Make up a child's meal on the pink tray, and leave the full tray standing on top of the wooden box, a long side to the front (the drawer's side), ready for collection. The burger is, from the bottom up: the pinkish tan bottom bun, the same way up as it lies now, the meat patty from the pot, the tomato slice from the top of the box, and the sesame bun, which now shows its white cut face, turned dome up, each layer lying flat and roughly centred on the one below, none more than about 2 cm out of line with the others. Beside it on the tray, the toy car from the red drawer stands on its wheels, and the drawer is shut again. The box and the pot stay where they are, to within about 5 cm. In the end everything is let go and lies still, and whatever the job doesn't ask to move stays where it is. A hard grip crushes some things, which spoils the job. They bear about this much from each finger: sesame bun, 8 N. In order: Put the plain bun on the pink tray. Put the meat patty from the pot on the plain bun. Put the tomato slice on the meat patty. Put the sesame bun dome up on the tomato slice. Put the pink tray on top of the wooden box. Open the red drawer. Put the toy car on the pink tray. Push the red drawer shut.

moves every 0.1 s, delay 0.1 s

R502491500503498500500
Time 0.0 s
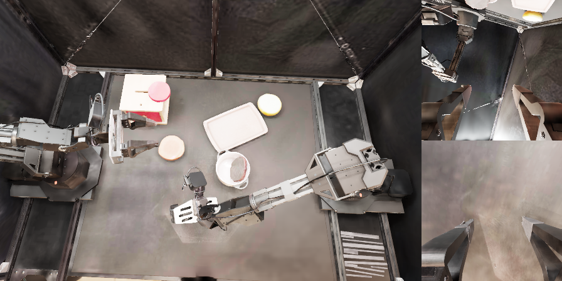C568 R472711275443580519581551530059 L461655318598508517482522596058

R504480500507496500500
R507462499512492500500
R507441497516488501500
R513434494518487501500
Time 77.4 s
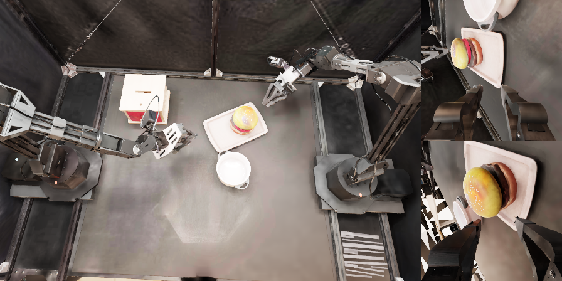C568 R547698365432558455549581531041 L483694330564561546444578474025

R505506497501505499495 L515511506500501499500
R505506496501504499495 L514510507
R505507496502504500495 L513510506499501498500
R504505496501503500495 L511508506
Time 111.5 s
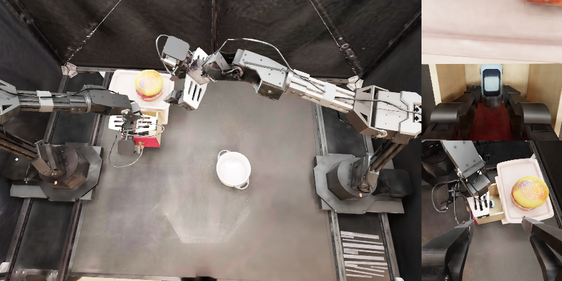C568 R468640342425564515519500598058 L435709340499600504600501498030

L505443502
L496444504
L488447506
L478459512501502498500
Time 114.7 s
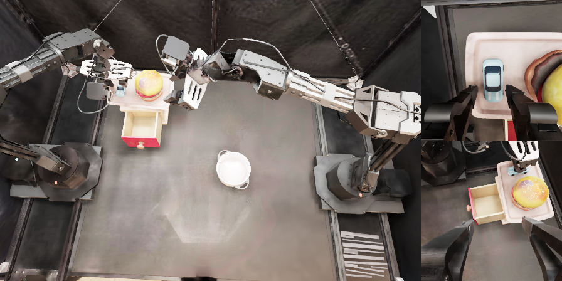C568 R468640342425564515519500598058 L418682373499600504600501493039

L502485502
L502493502
L503494502
L503495502
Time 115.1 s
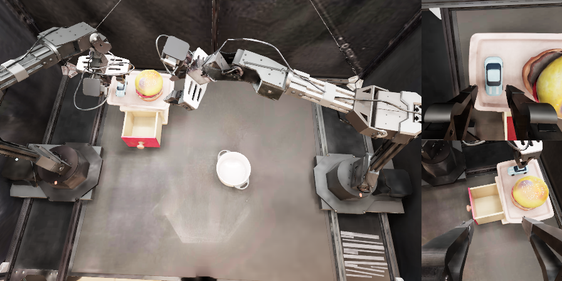C568 R468640342425564515519500598058 L418679373499600504600501493039

L503495503
L502496502
L501497501
hold
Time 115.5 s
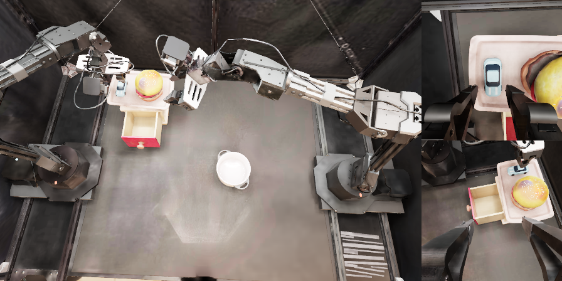C568 R468640342425564515519500598058 L418678374500600505600501493039

hold
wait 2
L500501488
L501501476
L502503464
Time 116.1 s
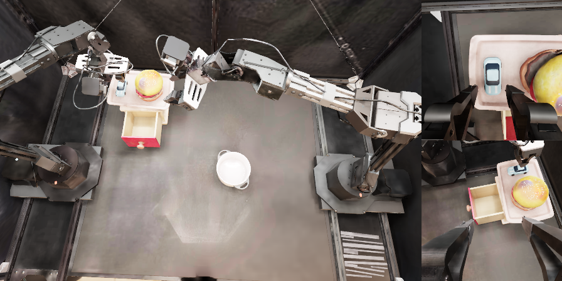C568 R468640342425564515519500598058 L418677372500600506600500493039

L503505457
L503505455
L501505467
L504508468504499501495
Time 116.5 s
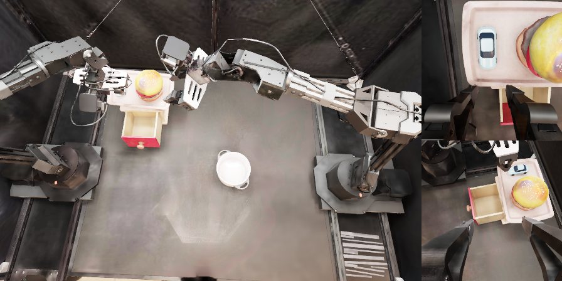C568 R468640342425564515519500598058 L420676359502600507600499492039

L507511466508498501495
L511511465509500501494
L512513465510500501490
L512513464511499501491
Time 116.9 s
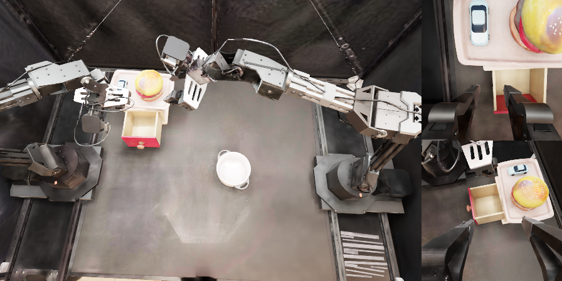C568 R468640342425564515519500598058 L423678348502599516600498495031

L509511472508500501500
L510511472509501502493
L510512471511498502495
L509511476508501502500
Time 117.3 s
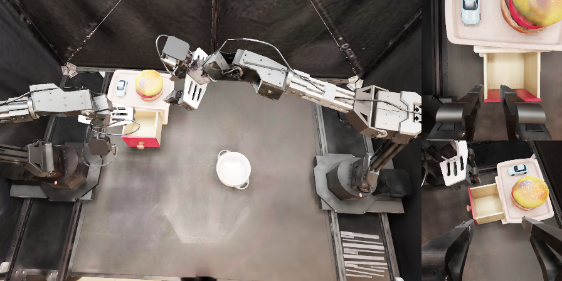C568 R468640342425564515519500598058 L427679339503596526600498497022

L509512475508501503493
L508513473510498503495
L508512474509500503495
L508515474510501503493
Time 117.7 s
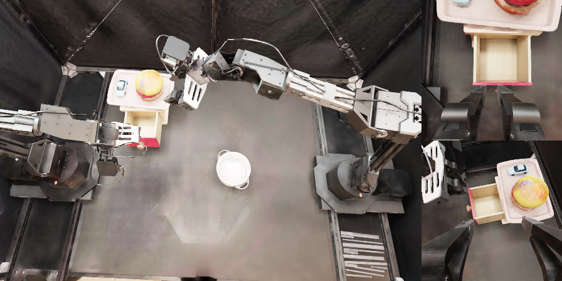C568 R468640342425564515519500598058 L431681329504593536600496499014

L509517474512498503495
L508518473511500503500
L507526480507501502500
L506534487504500501500
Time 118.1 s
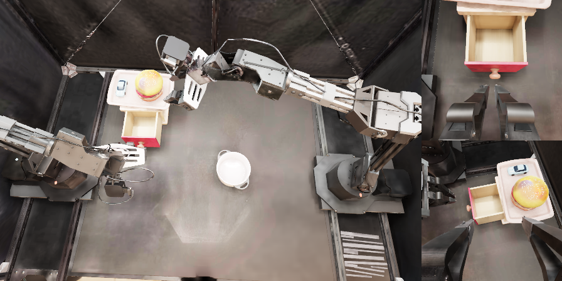C568 R468640342425564515519500598058 L435687318502588547600498499006

L503535491
L499539498
L497542506
L496533508
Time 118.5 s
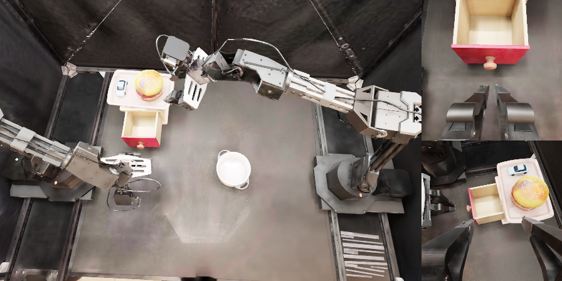C568 R468640342425564515519500598058 L437696315502587549600497499006

L495519515
L495510522
L493507530
L493506534
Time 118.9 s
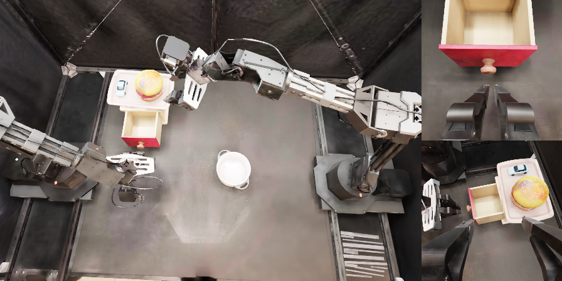C568 R468640342425564515519500598058 L438703320503587549600497499006

L493504537
L493504540
L493503539
L494503534
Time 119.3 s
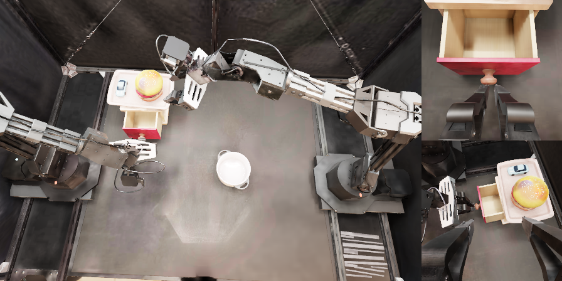C568 R468640342425564515519500598058 L438704332502587550600498499006

L493503528
L494503517
L495503514
L495503513
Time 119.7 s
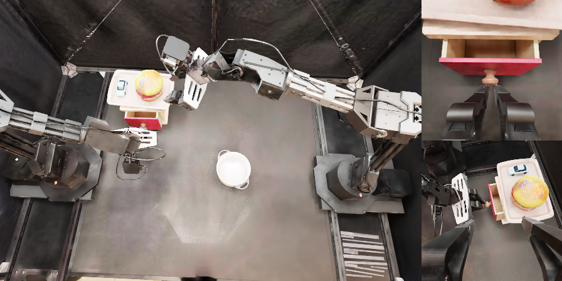C568 R468640342425564515519500598058 L438704341502587550600498499006

L496503514
L496503512
L496503509
L497502509
